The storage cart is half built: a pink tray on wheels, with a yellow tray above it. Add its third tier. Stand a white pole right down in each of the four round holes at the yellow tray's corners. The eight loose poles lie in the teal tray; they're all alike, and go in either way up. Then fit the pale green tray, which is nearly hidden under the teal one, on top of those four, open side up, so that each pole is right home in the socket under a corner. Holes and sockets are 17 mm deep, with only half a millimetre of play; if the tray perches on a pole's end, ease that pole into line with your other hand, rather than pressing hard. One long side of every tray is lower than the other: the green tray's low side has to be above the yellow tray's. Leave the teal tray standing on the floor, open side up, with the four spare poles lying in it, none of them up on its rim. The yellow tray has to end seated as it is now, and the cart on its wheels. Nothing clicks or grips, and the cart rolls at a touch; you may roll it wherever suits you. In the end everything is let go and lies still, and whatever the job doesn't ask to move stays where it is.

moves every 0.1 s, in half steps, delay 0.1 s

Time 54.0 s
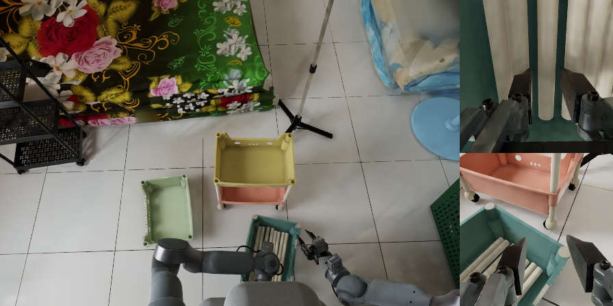C565 R564834314463556574589499546040e648723239 L524882282500600500598500479024e440773281

R503512490
R499508492
R498504496
R498504496
R498504496
R500504496
R500502496
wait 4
L500500500500500500476
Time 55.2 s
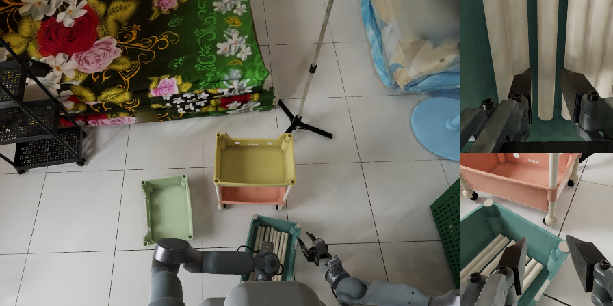C565 R564835313464556574590500544040e648724239 L524882282500600500598500479024e440773281

L500500500500500500476
L500500500500500500486
L500500500500500500486
L500500500500500500486
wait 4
L500470502
L502440504
L509424511
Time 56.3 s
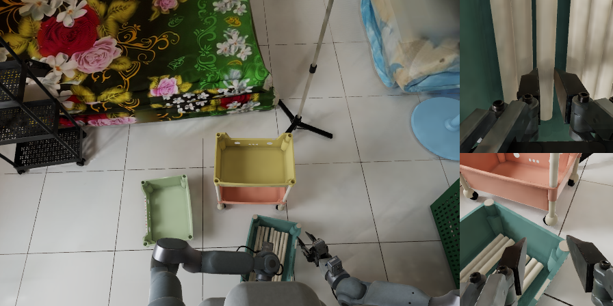C565 R564835313464556574590500544040e648724239 L523879282499600500598501479014e439772282

L509450511
L507452515
L503440518
L510426527
L509452517
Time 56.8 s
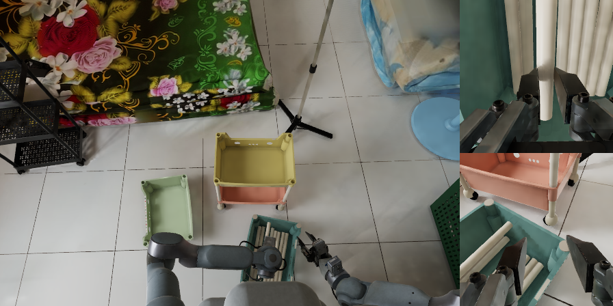C565 R564835313464556574590500544040e648724239 L524864285499600500598501479014e436768286

L491458519506504494490e478462533
L470452526513504493490e455448535
L466446534514506495490
L458460521519508491490
L444472520523510488490
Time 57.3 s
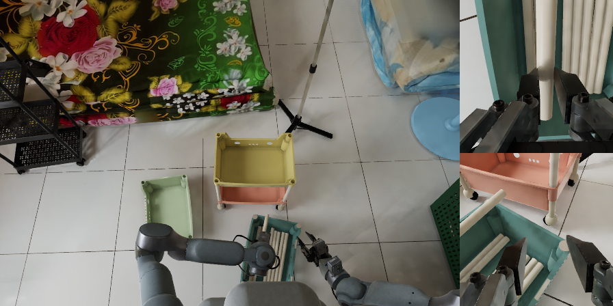C565 R564835313464556574590500544040e648724239 L519852291504600509597498476014e427759291

L443482506517508491490e426458491
L447478508519508491490e431456487
L441476516525510490490
L443482508519508491490
L445482506517508491490
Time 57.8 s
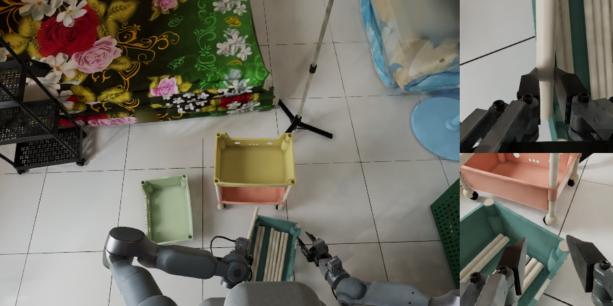C565 R564835313464556574590500544040e648724239 L504846296514595528595495469014e407749285

L441478516521510487490
L441482508519508491490
L441482508519506491490e434460437
L441480512521508489490e431452427
L440490504517506493490
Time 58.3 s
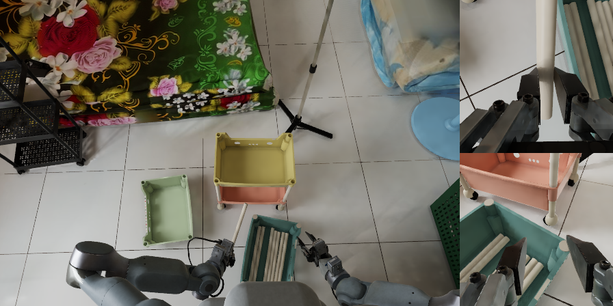C565 R564835313464556574590500544040e648724239 L490840302527585545591493460014e389738272

L443488506517506491490
L437484512521508489490
L435488510519506493490
L437490510517506493490
L435486513521508489490
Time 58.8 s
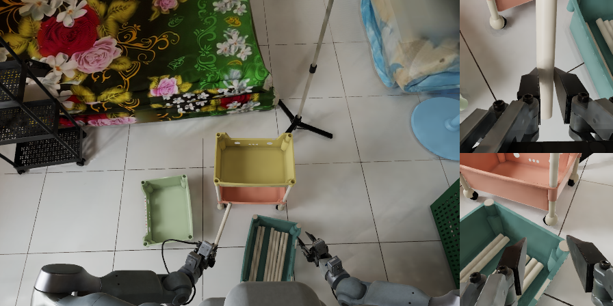C565 R564835313464556574590500544040e648724239 L476835305538572558587493452014e377725256

L435490513519504493490
L435492513517504493490
L437484518521508489490
L431492515519506493490
L444486524514506497490
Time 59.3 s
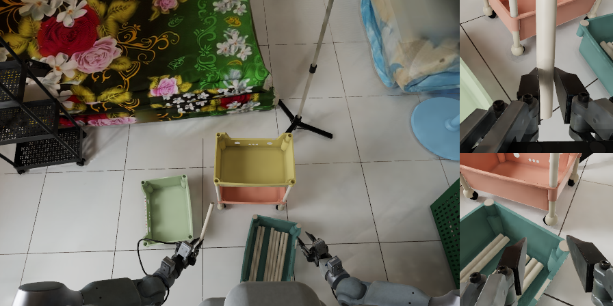C565 R564835313464556574590500544040e648724239 L461830310548556568583494445014e372716245

L453474539514506497490
L454462555516506495490
R491508491492506499500 L472462562508504499490
R483514481482512499500 L487462567502502504490
R469510478480512499500 L503452570
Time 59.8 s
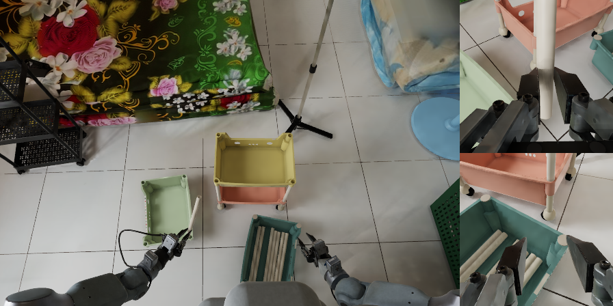C565 R564837311467561572591501541040e648725239 L452823320553549569580497441014e371711240

R476500492490506499500 L503466546
R476498494490508501500 L507468545500502504490
R483510487484514499500 L508466553494502506490
R469506484482512501500 L513448571498502504490
R478502492490506501500 L509466545
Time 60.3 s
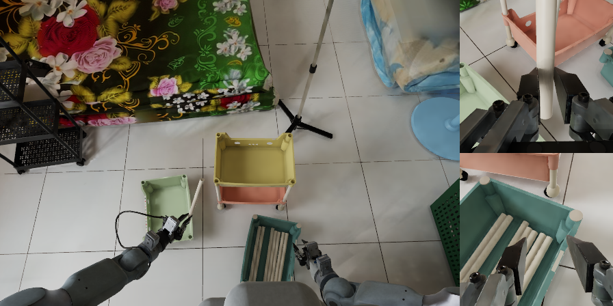C565 R560841306475572565595505531040e646729241 L453815332552553567580498440014e371709239

R478500496490508499500 L511468545500500502490
R481510487484512497500 L512466551496502504490
R467506486482512501500 L517448569498504502490e501512508
R480502495490508501500 L509466547e502512504
R480500499492508499500 L507470545500500502490
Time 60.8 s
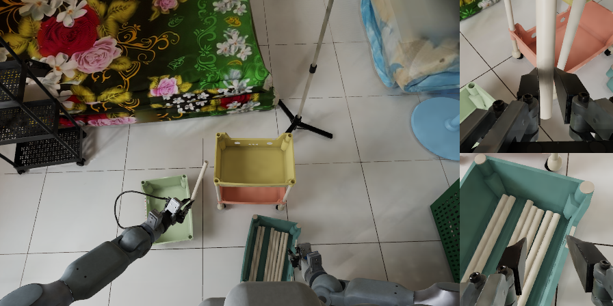C565 R555843301482581556597507521040e644735244 L455807345552556565579498438014e371710241

R481508489484512497500 L509472549496500506490
R469508486482512501500 L513452567498502504490
R480502497490508501500 L507466545
R482504495490508499500 L505468546500500502490
R481508489484512497500 L508468553496500504490
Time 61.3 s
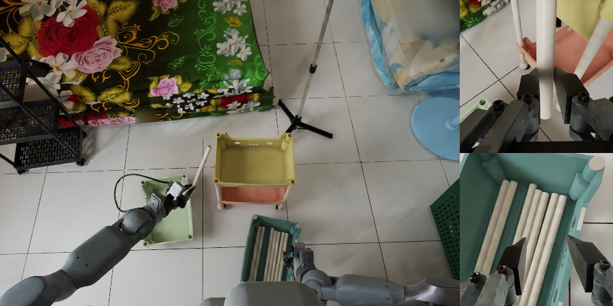C565 R551846297488588545599508511040e640741247 L457800356550560562579499438014e372711245

R471508488482514499500 L513450571498502504490
R482502499490508499500 L505466546
R484506497490508499500 L505468546500500502490
R485512487484512497500 L508468553496502504490
R475510488482514499500 L513450569498502504490
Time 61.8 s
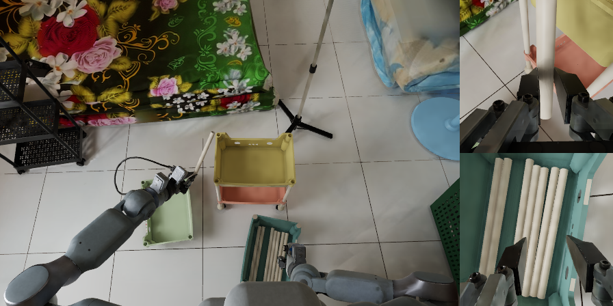C565 R547849292494594532600507499040e636748251 L459793367549564559578499437014e374713253

R484506499490508499500 L503466548
R484506501492508499500 L505468546498500502490
R483512487484512497500 L506468553494502504490
R475512488482514497500 L511448569498502504490
R486506499490510499500 L503466546
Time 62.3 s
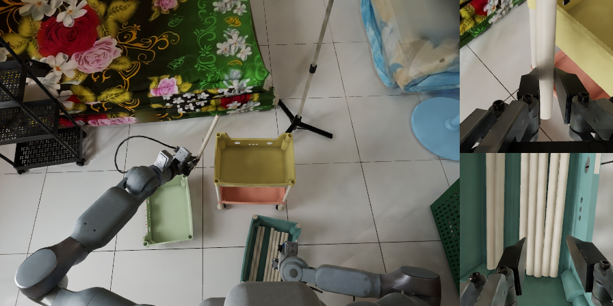C565 R542852287498598518599504489040e629755256 L462785380547568555577499436014e378713264

R486516495490510499500e482508527 L505468544500500502490
R485532481484512499500e474514530 L506468553496500504490
R481536483484510497500 L510454565498500504490
R491524489490506497500 L503466546
R492526493494502500500 L501474538498500502490
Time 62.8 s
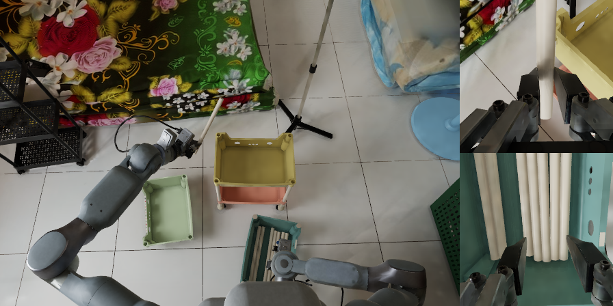C565 R538857282500600505598501480040e623760261 L464777392546571554577499436014e383712275

R497534490 L502478532496500504490e520464535
R497534488496502500500e491502513 L504474534e520458533
R499528488e493498518 L498482528500500504490
R498522500 L501488520
R498518498500500500500 L501488518
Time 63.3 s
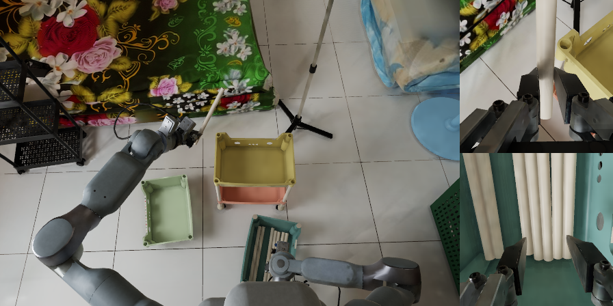C565 R537864279500600501598500479040e621761262 L465773399544573552576500435014e387706282

R498514498 L499490516498500502490e513466517
R498514496498500500500 L501490514e513460517
R496514496 L499488514
R496516496e495498512 L499490514
R496510498e497496514 L501494510
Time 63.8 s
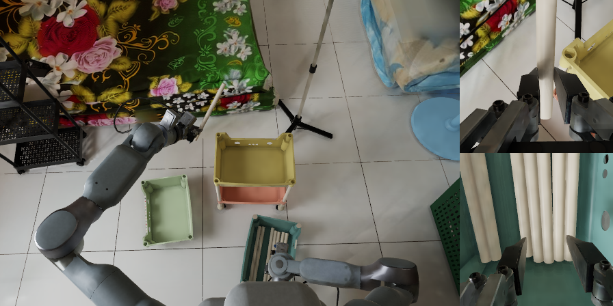C565 R537868277500600500598500479040e620762263 L465771403544574551576500435014e390701285

R500504504 L500496504e508474507
R498500506 Le506474504
L496496502
R498500504
L502496502
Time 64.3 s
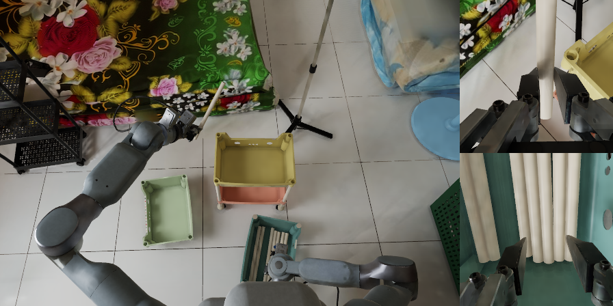C565 R537869277500600500598500479040e620762264 L465770403544574551576500436014e391698286

hold
hold
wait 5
R500500500500500502481 L526504508498502502490
R500500500500500502481 L549506517
R504500498498500500487 L561508520
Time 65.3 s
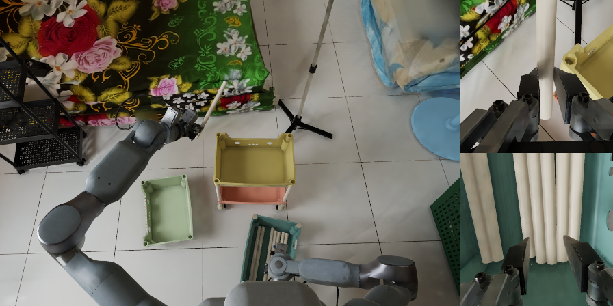C565 R536869278500600500598501479029e620762264 L468770405544575550576500435014e393697288

L553510520498498502490e541482539
L553510520496498504490e547474541
L550506524
Re499494512 L541520521
Re499492514 L531538514
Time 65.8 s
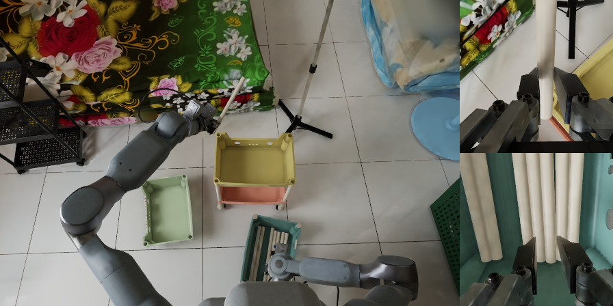C565 R536869277499600499598500479021e620762264 L483772410542576550576500435014e403694298

L516536505e527490518
L504524500e519478511
L490516501
L494516502
R500510498 L498516500
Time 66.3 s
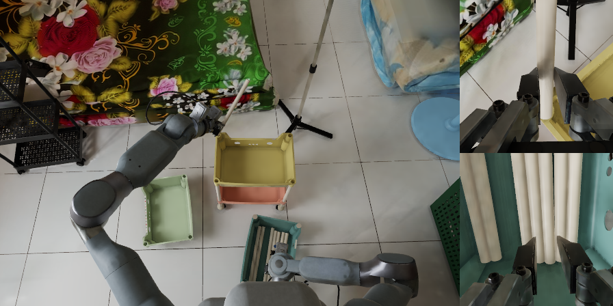C565 R536869278500600500598500479021e620761266 L486778412542576549576500435014e408693301

R500520496 L498520498e514488507
R503524492 L498518498e512486505
R503524492e493504508 L496512500502502500490
R502524494500498498500e491502507 L494506498511500491490
R502520496 L490504493517500485490
